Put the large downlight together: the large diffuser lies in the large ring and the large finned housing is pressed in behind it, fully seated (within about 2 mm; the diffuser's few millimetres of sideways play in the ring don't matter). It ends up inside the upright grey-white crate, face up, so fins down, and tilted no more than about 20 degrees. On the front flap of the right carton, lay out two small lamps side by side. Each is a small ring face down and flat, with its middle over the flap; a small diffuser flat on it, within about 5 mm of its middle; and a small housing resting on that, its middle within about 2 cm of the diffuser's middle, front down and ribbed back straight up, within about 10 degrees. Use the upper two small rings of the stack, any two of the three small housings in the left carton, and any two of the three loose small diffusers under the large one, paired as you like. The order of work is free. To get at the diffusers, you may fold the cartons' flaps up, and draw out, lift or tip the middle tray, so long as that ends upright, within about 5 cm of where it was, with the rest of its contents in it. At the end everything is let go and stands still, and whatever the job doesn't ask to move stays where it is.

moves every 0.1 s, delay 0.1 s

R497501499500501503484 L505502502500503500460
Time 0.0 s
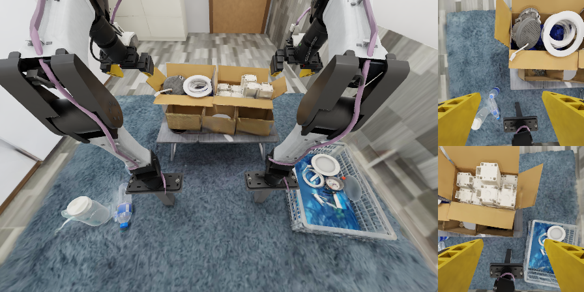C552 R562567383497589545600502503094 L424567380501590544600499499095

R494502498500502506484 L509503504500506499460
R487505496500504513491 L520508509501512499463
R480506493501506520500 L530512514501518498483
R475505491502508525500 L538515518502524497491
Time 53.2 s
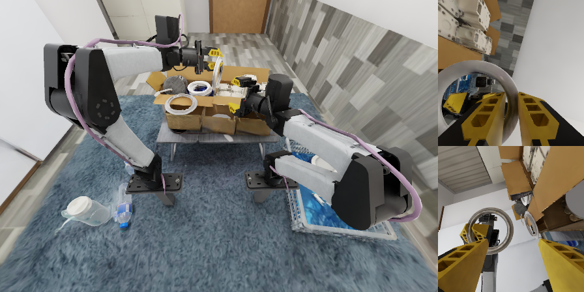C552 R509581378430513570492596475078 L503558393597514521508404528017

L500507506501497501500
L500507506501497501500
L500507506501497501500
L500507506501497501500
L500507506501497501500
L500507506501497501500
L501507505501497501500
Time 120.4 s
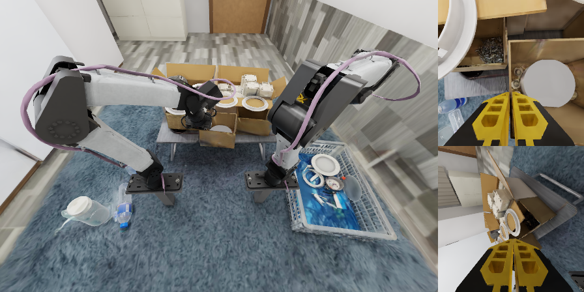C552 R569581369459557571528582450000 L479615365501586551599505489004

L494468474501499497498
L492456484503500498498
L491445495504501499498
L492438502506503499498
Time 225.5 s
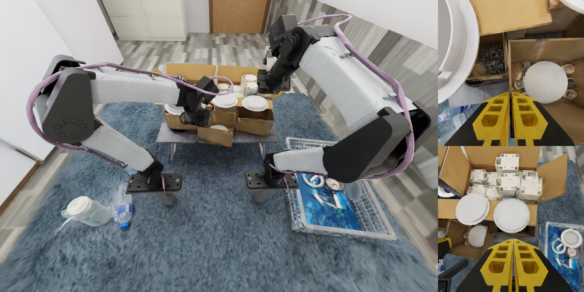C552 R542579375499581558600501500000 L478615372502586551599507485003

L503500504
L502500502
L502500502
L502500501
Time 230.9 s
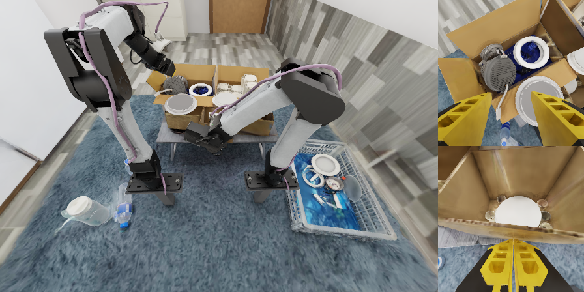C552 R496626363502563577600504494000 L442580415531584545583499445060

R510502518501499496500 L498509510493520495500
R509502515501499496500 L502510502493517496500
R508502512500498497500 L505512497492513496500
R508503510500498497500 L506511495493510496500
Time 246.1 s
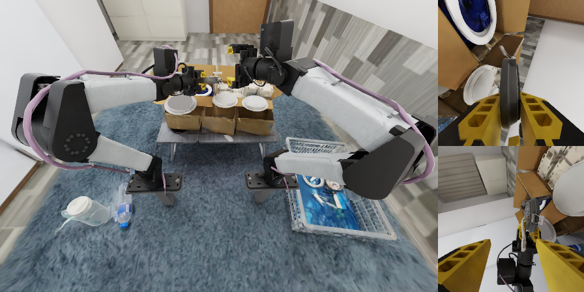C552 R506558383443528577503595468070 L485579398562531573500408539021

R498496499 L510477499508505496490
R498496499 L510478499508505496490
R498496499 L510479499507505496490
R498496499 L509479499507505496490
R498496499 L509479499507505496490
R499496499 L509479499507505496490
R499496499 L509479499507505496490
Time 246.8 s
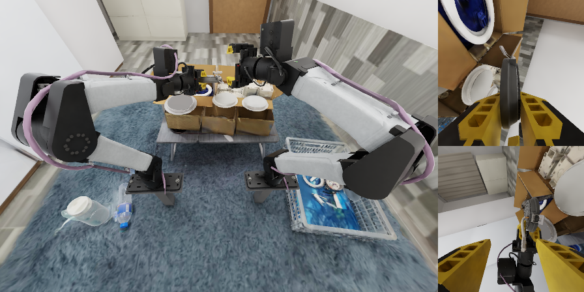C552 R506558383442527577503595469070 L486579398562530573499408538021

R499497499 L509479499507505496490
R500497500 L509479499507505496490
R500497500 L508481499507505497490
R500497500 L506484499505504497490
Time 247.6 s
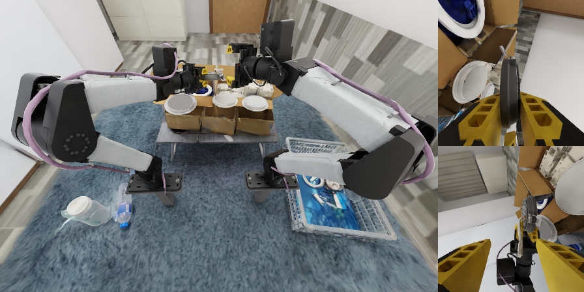C552 R505558383442527577503595469070 L488575397566524571498406534021

R500497500 L501493501
R500497500 L501493501
R498502501 L501493501
R496506503499500501500 L501493501
R492515506498500501500 L501493501
R489525509496500501500 L501493501
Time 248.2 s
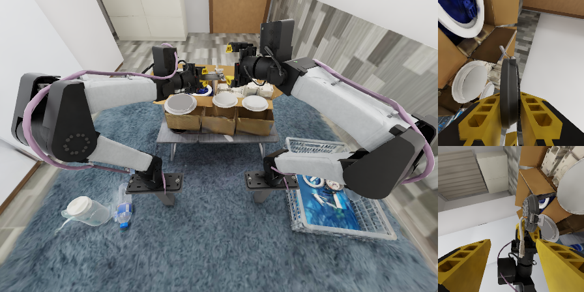C552 R504557383441526576502595470070 L488575397566524571498406534021

R488532510495500500500 L500494501
R488533510494500501500 L500495501
R488526512496501501500 L500498500
R489521513
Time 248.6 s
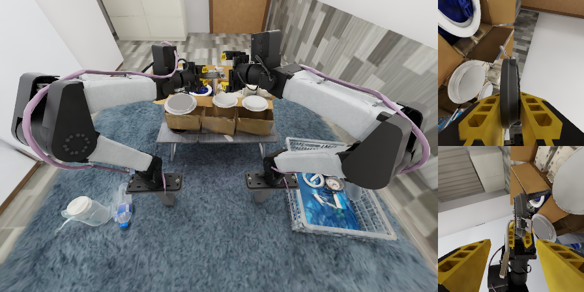C552 R500565386439529574502593465070 L488574398566523572498405533021

R493514510
R495512510
R496510511
R496512511
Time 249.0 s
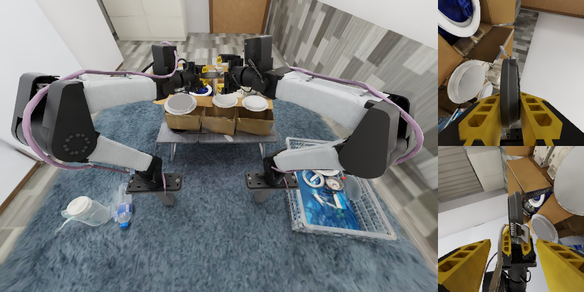C552 R496568389438529573501593464070 L488574398566523572498405533021

R497513510
R498511509
R499510508
R499510507
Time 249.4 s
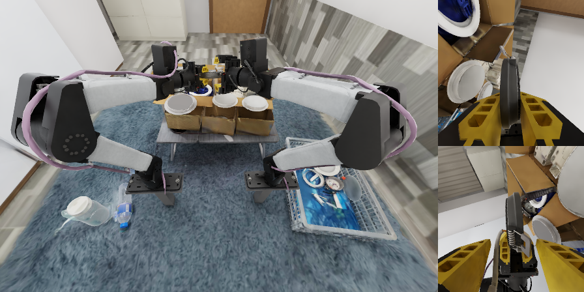C552 R494569391438529573501593464070 L488573397566523572497405532021

R499510507
R500509506
R501509506
R502508504499502499460
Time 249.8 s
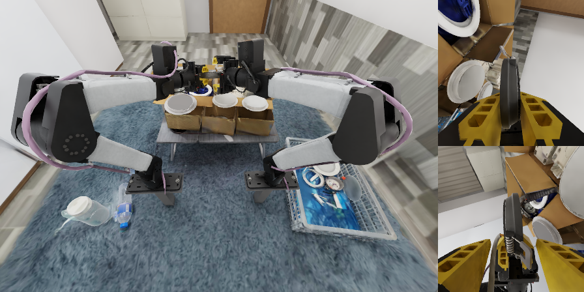C552 R493571393438529573501593464070 L488573397566523572497405532021

R502507503499502499460
R503507503499502499460
R503507503499502498470
R503507502499502498479
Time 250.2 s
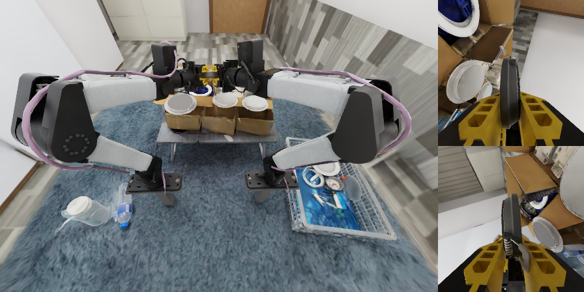C552 R493571393438529573501593464022 L488573398566522572497405532021

R503507502499503499480
R503507502498503500480
R503507502498503500480
R503507502498503500490
R503507502498503500490
R503507502498503500490
R503507502498503500490
R503507502498503500490
R503506502498503500490
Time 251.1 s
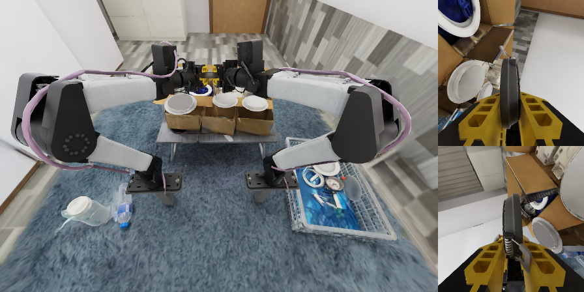C552 R493571393438529573502594465021 L488573398566523572497406533021

R503505502498502500490
R504504503
R503504502
R503504502
R502504502
R503504502
R503504502
R503504502
R503504502
R503504502
R503504502
R502504502
R502504501
R502504501
R502504501
R502504501
R502504501
R502504501
R502504501
R501504501
R501504501
R501504501
R501504501
R501504501 L500500500500500500531
R502504501 L500500500500500500531
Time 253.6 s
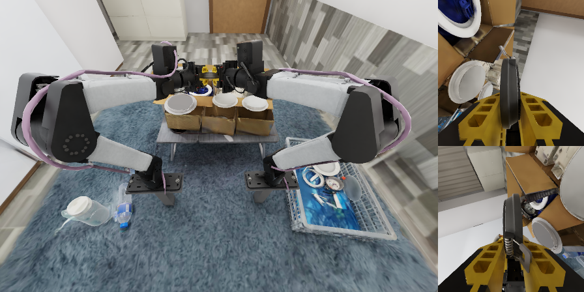C552 R493571393438528573501594465021 L488573398566523572498405532023

R501504500 L500501500499500500525
R500499498502499498490 L499509499495499500500
R500499498503498497490 L499509499494499500500
R500499497503497496490 L498510499494499500500
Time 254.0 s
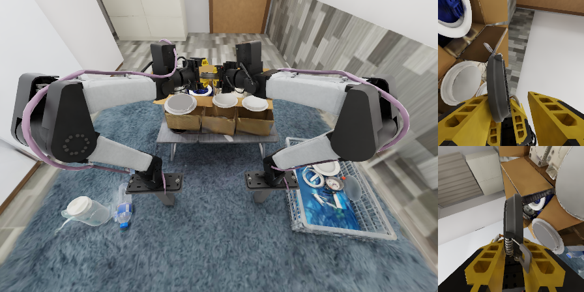C552 R493573394440530574497592461021 L488571398567519572498404527051

R500499497504497496490 L498511499494499500500
R499499496504496496490 L498511499494499500500
R499500496504496496490 L493509494493499500500
R499500496503496495490 L487508488493499500500
R499500496503496495490 L479506477493499500500
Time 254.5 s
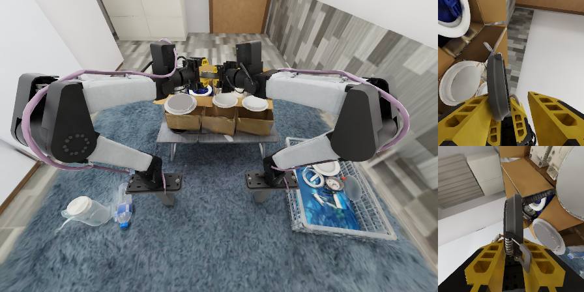C552 R493572394440529575496592461021 L488570397567518572498404527051

R499501496503496495490 L471505469492499500500
R499501496503496495490 L471507471492498501500
R500502496503496494490 L474511476490498501500
R499498496505496495490 L483527487486500505460
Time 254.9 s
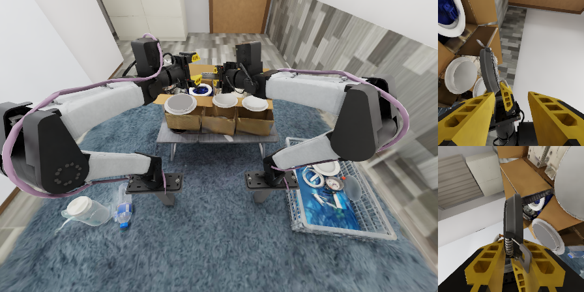C552 R493574394441531574496591459021 L481561389568510573495402518051

R498490497507496497490 L488543497481502509460
R492487495508495496490 L487548504481505515468
R486486494509494495490 L484542506483507518489
R474485491510492492490 L481534505486510521500
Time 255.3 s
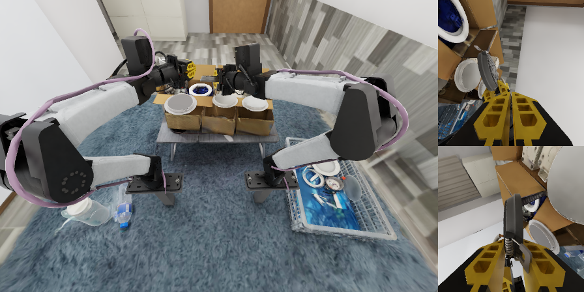C552 R493576394442534574498590457021 L477563388569515571503402518001

R461484486511490489490 L482531502488513523500
R466483487510490491490 L489533496486510517500
R466481487511490491490 L490537494485511517500
R466475490513491491490 L488538493484511517500
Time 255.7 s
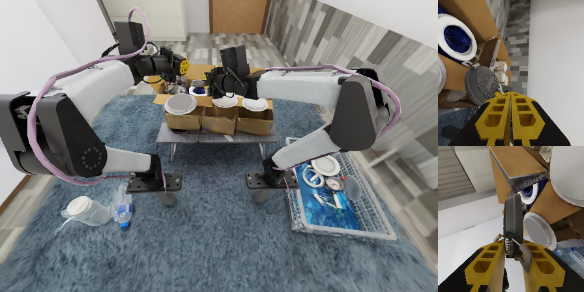C552 R483579390440538570508590458021 L471563392570527566524404513000

R470470494514492493490 L486533495485508515500
R464469490514490493490 L484532494485508516500
R463471490514491492490 L485533491485510518500
R471473493513493493490 L487531491484508514500
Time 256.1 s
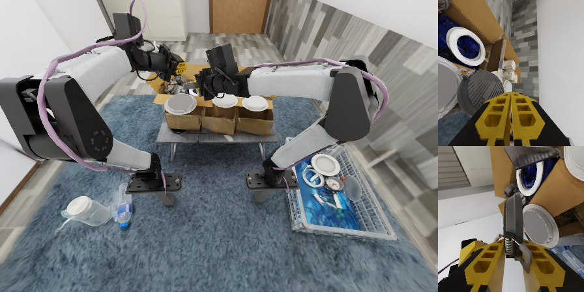C552 R474578387440541568518591461021 L468564395571537560542409507000

R472480494512493495490 L485532491484509515500
R476487496511494496490 L483534488484510517500
R477493499511495498490 L480531491485511520500
R477493500511495500490 L478531490485512522500
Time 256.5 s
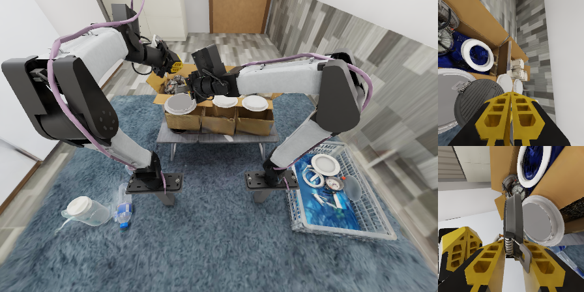C552 R466582385441545567526589464021 L463565398568548555558418500000

R480486500511495503490 L478533488484512523500
R485486501511495503490 L476534486484511524500
R487487501510495503490 L475534484483511524500
R488488500510495502490 L474534483483511524500
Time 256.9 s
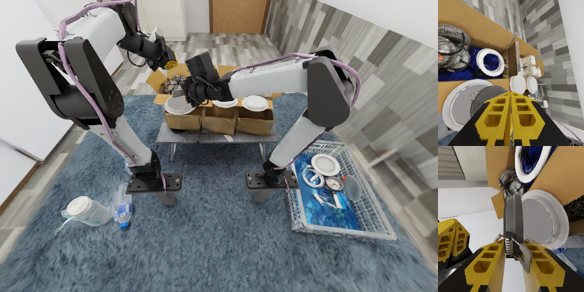C552 R462585385441544567527590465021 L458566403562561549574434487000

R489486499509495502490 L474532483483511525500
R489485498509495502490 L474532482483511525500
R491482498509495502490 L473531481483510525500
R492482499509495502490 L473531480483510525500
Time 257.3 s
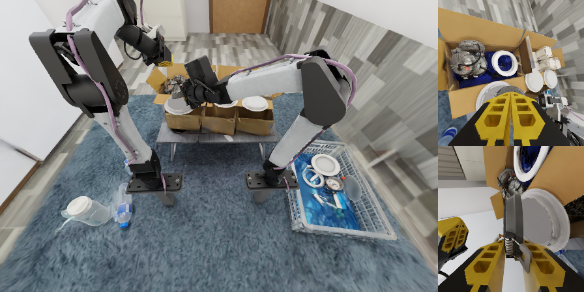C552 R461587385440543568527590466021 L451568406551573545586455475000

R493482499508495501490 L473531480482510525500
R493482499508495501490 L473530480482510525500
R493482499508495501490 L474530480482510524500
R493482499508495501490 L475529478482508522500
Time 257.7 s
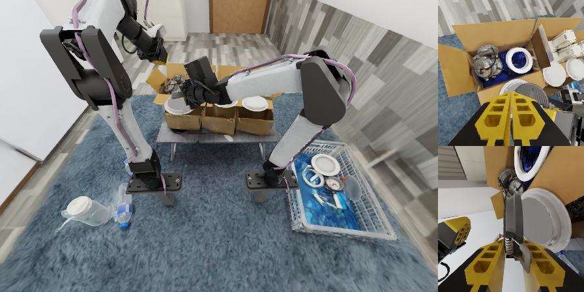C552 R461587385440543568526590466021 L444569410537582543591479463000

R493482498508495501490 L479527477482506517500
R493482498508495501490 L482526476482504515500
R493482498508495501490 L485525476482503513500
R493482498508495501490 L486525477482503512500
